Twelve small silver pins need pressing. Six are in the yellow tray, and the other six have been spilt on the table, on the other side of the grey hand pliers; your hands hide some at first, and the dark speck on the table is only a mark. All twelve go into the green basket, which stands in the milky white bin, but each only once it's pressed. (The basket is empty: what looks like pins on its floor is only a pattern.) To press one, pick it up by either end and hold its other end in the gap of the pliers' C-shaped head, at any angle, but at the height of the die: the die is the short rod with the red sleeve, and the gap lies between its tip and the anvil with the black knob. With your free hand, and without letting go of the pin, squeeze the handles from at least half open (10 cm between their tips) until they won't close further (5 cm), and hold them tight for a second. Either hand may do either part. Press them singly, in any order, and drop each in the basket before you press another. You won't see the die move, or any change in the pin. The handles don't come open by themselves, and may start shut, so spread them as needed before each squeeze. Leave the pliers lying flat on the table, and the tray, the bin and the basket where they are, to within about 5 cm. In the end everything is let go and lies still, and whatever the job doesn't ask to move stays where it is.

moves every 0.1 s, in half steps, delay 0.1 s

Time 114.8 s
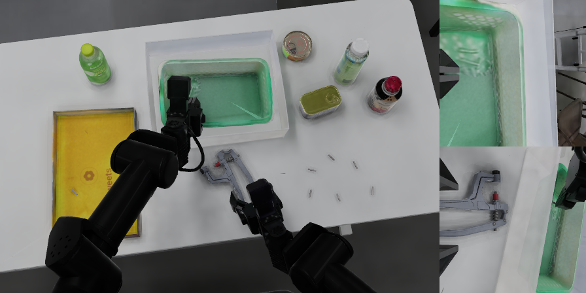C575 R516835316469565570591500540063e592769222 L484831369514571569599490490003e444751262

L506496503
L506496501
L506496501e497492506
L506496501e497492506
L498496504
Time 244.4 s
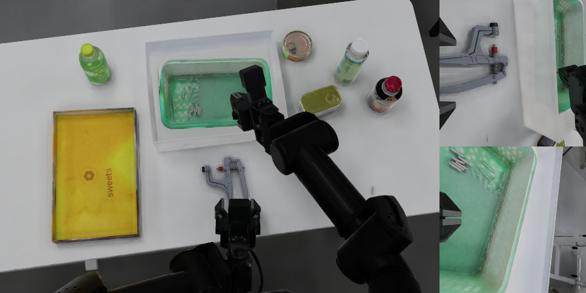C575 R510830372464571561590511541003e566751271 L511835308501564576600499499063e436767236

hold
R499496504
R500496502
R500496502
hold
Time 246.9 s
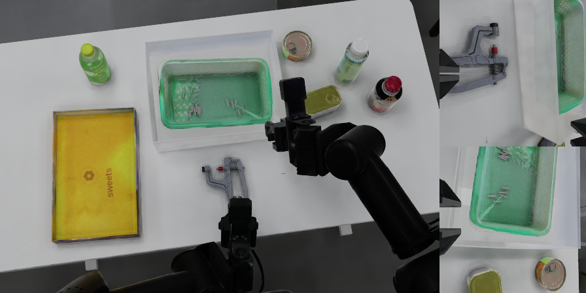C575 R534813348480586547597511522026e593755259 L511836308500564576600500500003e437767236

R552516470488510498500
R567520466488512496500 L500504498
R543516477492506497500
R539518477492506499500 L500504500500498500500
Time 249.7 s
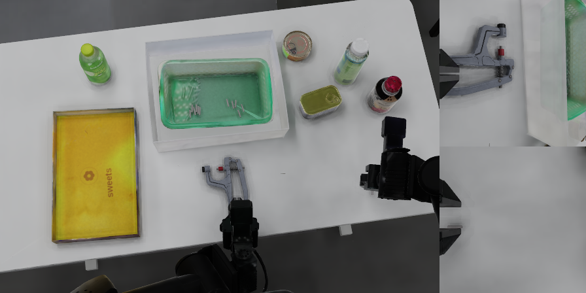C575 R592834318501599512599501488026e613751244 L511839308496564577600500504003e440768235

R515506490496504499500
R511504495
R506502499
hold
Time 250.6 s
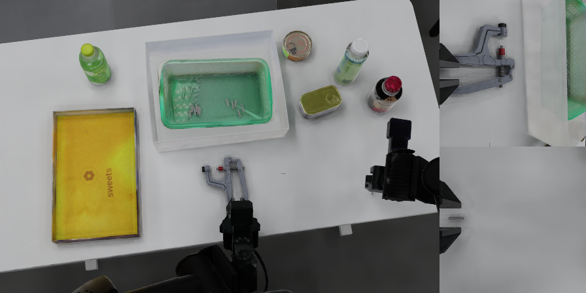C575 R595835317501599510599500486021e613751244 L511840307496564577600500505023e441768235

R499516510 L497504492500500500531
R499520508 L497504496498500500520
R499522508 L496502498498500500509
R498514504
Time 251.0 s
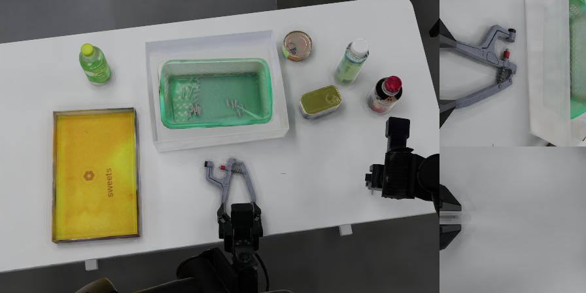C575 R596839319501599510599500487017e612751246 L512840306497564577600499505061e441769234

R498508502 L496494499
R498510502 L496488499
R498512502 L496484501
R498512502 L498484504
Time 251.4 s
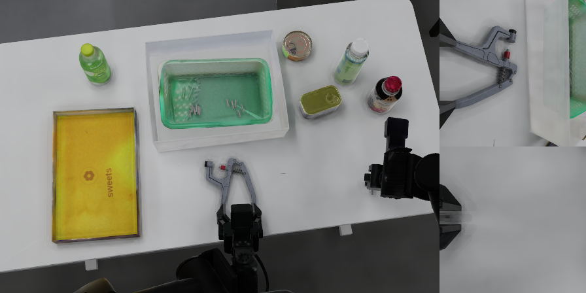C575 R596841320501599510599500487017e611751247 L512839305497565576600499504062e440768234

R500510502 L497484506
R498508500 L497486506
R498506500 L495492505
R498504500 L496496503
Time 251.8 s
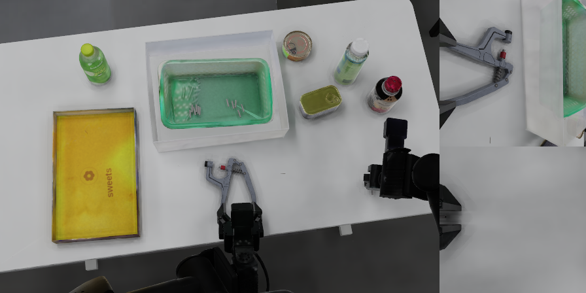C575 R596843320501599510599500487017e610751247 L512837306497565576600499504062e439768234

L496498503
L498498504
L496498503
L496498503
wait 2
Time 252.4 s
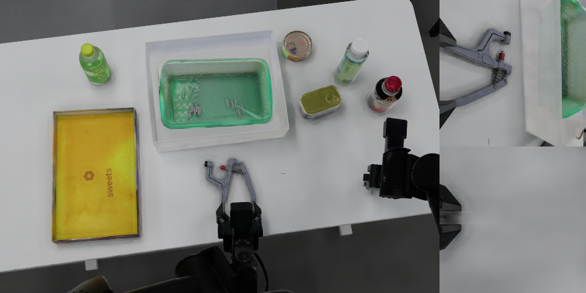C575 R596843320501599510599500487016e610751248 L511836306497565576600499505062e438768235

hold
hold
R500500500500500500494 L500500500500500500540
R500500500500500500494 L500500500500500500540
R500500498500500500492 L502500502500500500533
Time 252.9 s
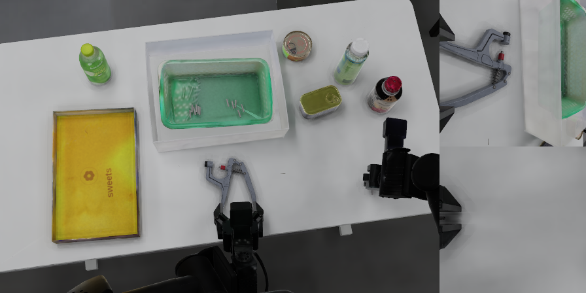C575 R595843320501599511599501487013e610751248 L511836306497565576600499505082e438768235

R502500498500500498493 L501502504500500500515
R488474500502496502495 L501502506500502500505
R473448503505492507500 L503502506
R479454507507494505500 L503502506
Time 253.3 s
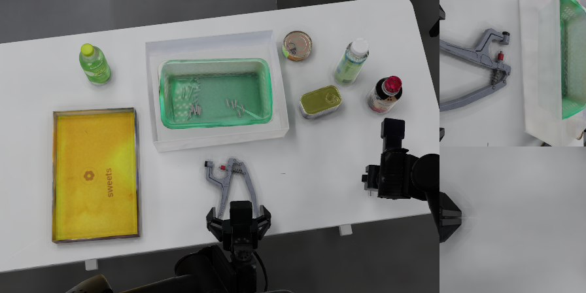C575 R593840320499599511599502489003e611751247 L511836307497565576600500504106e438768235

R465474508509490507500 L503502504
R441484507510486513500 L505502505
R428482511514484514500 L505502505
R453488506509490507500 L503502504
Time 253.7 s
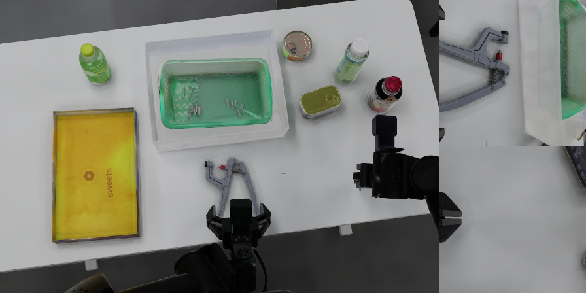C575 R584834322491598518600509497003e612751244 L511837308497565576600500504106e439768236

R449494504507490509500 L505500505500502500500
R436494510510488513500 L505500507
R422492510512484516500 L505502507
R449494504509490509500 L503502504
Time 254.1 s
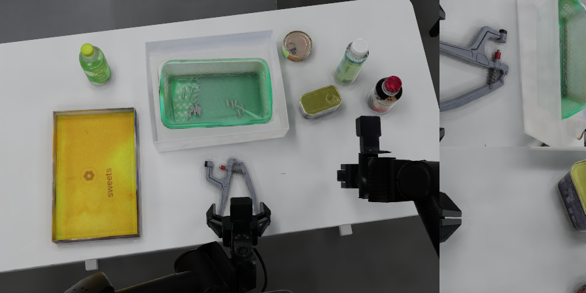C575 R572833323482596523598517506003e611753243 L511837309497565576600500504106e439767236

R449496506509490509500 L503502504500502500500
R436496508511486511500 L505502507
R422492508512484514500 L505502507
R447492507509490509500 L505500505
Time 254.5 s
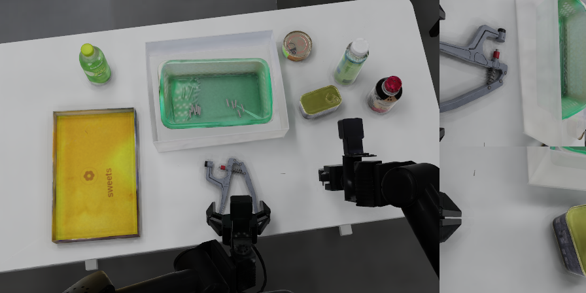C575 R561833324472592528596524516003e610754243 L511838310497565576600501503106e439767237

R449492508509490509500 L505502505500502498500
R436490512513486512500 L505502507
R422490510512484514500 L503502506500502500500
R447492507509490509500 L503500506
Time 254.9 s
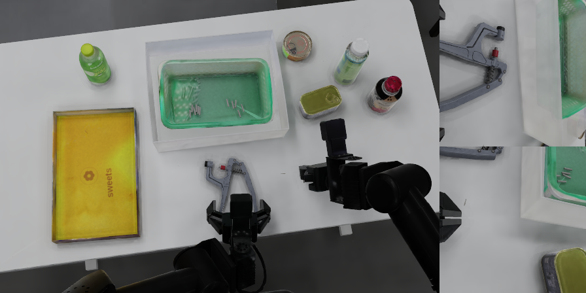C575 R549832326463587532592530526003e607756243 L511838311498565576600500502106e440767237

R446492509509490511500 L505502507
R436490512512486514500 L505504507500502498500
R424492508512486514500 L505502507
R451494506507490509500 L503502506
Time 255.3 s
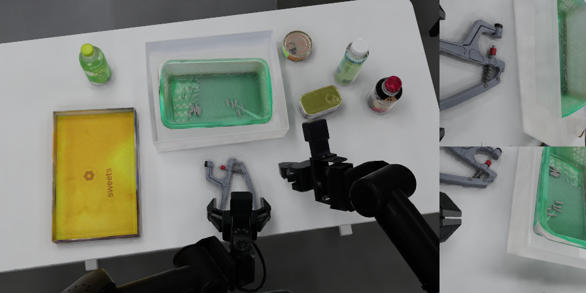C575 R536831328453581534586535536003e604757244 L511839312499565576600500501106e440767238

R449494508507490509500 L503502506500502500500
R440492514513488512500 L505502507
R422490510512486516500 L505502509
R451494506507490509500 L505502507
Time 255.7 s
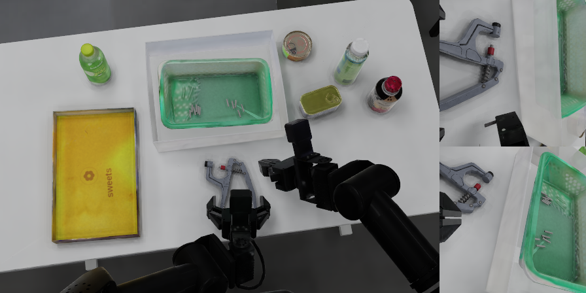C575 R524831329443575535580539546003e600759246 L511839313500565576600500500106e440767238

R452496510509490509500 L505502507500502500500
R439496516513488512500e465514508 L505502507
R428496511510486513500e458514511 L505502509500504500500
R448494510507492511500 L505502507
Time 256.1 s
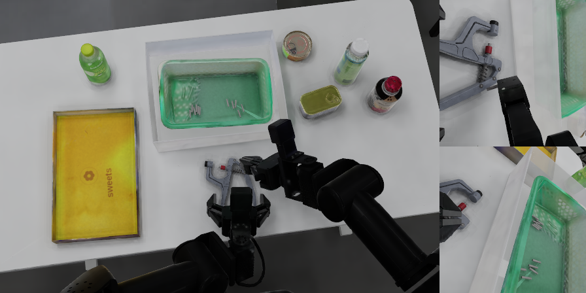C575 R512830331435567535572541556003e595761248 L511840315500565576600500499106e441767239

R464500514507494507500 L503502506
R466502514507494505500 L503502504
R466502512505494505500 L506502503
R472500513503494504500 L506502503
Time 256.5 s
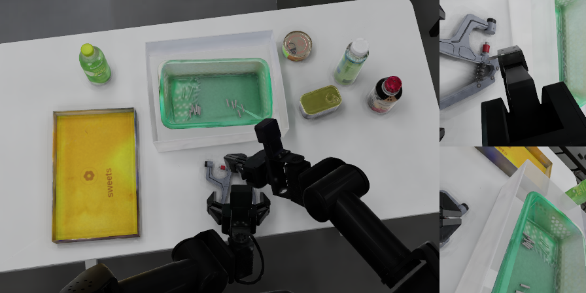C575 R504831332430562534567542562003e589762250 L511840316501565576600501499106e441766239

R478500513503496504500 L506500503
R482498512503498504500 L504500502
R485500508 L504500502
R485500508504498502500 L504500502
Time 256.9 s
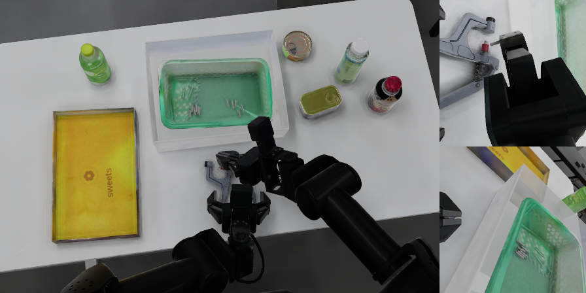C575 R500832334427560533564542564003e585762252 L512840316501565576600501498106e442766240

R485498508503496504500 L506500503
R487498506 L506500503
R491496507
R495494505
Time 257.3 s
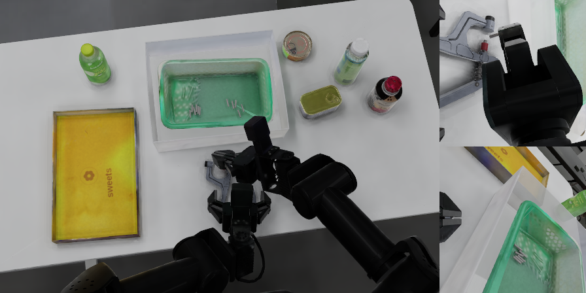C575 R497832335425558533562543566003e583762253 L512840317501565576600501498106e442766240

R499496506
R501498504
R499496504
R499496504
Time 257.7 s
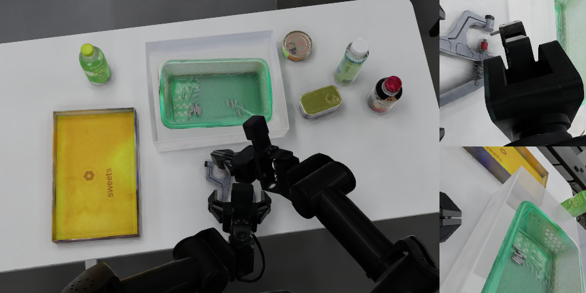C575 R497832335425558533562542566003e582762253 L512840317501565576600500498106e442766240

R500496502
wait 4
R500508502 L500506498
R500514502 L501508496
R498518500 L499510494
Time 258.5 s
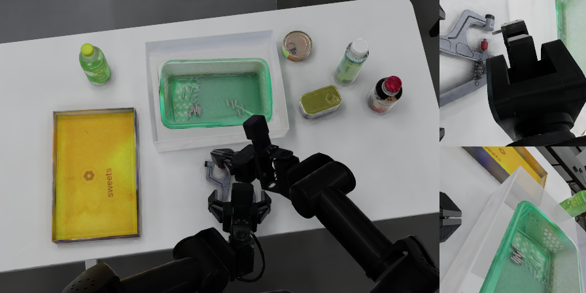C575 R497833336425558533562542566003e582762254 L512841317501565576600500498106e443766240

R496516499 L501510492
R496516499 L501512490
R496516499 L503510490
R498512498 L501508492
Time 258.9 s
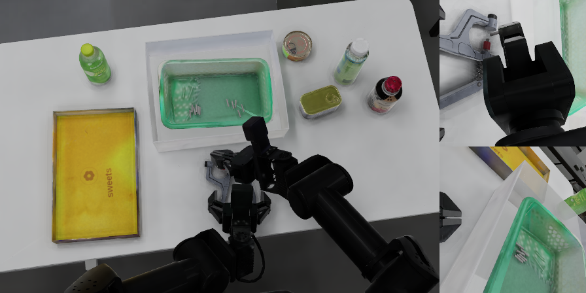C575 R497836336425558533562543566003e580763254 L512842317501564576600500498106e443767239

R498506498 L501506494
L501504496
L501502494
L501502494
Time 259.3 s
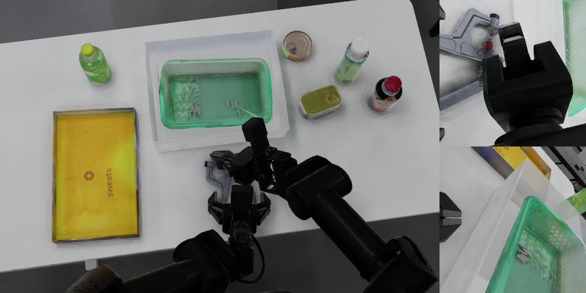C575 R497837336425558533562543566003e579763254 L512843316501565576600500498106e444767239

L501502494
hold
hold
hold
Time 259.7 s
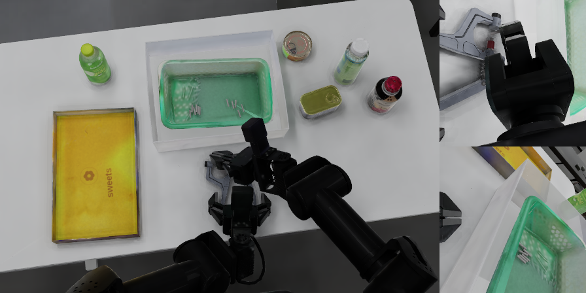C575 R496837335425558533562542566003e579763254 L512843316501565576600500498106e443767239

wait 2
L498498498500500500494
L499496496500500500494
L499496496500500500488
L499496496500500500488
L499496496500500500488
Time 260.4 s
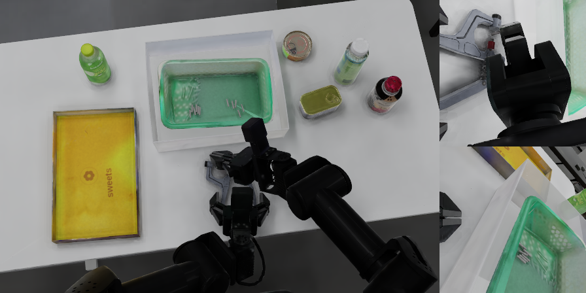C575 R496837336425558533562542566003e579763254 L512842315501564576600500498097e443767239

L501496494500500500488
L501496494500500500488
L499496496500500500488
L499496496500500500488
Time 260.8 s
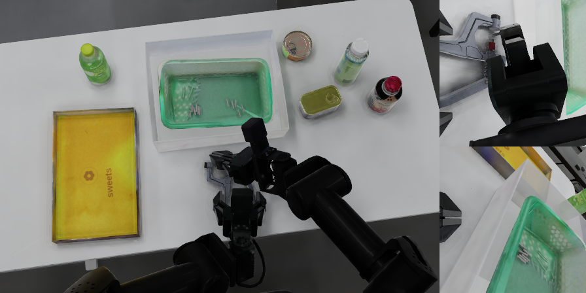C575 R496837336425558533562542566003e579763254 L512841314501564577600500499081e442767238

L499498496500500500488
L501498496500500500488
L501498496500500500488
L501496496500500500488
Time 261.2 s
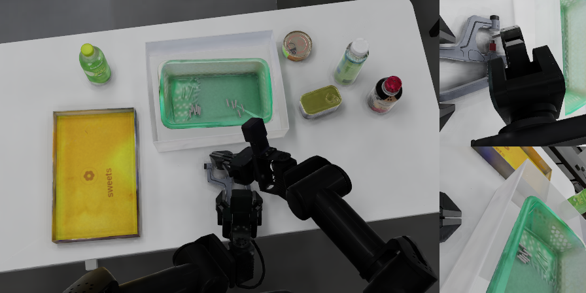C575 R496837336425558533562542566003e579763254 L512841314501564577600500499066e441767238

L498496498500500500488
L500498498500500500488
L500500498500500500488
L500500498500500500488
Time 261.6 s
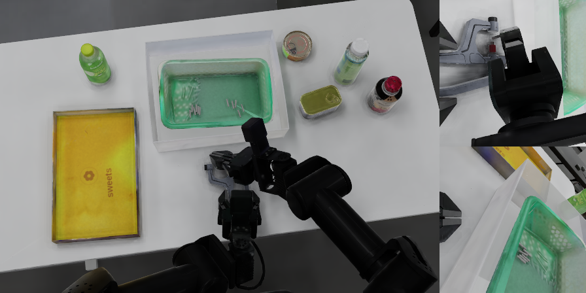C575 R496837336425558533562542566003e579763254 L512840313501564577600500499055e441767238

L500500498500500500494
L500500498500500500494
L500500500500500500494
L500500500500500500504
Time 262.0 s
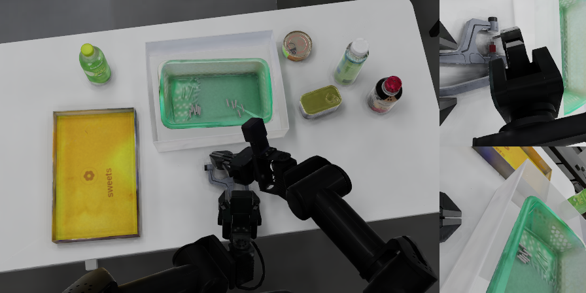C575 R496837336425558533562542566003e579763254 L512840313501564577600500499055e441767238

R498502498 L500500500500500500490
R497502496
R499502496
hold
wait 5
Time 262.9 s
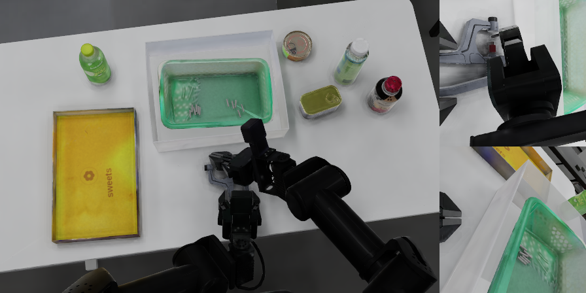C575 R496837335425558533562542566003e579763254 L512840313501564577600500499055e441767238

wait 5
Re507494507
Re507494507
hold
hold
hold
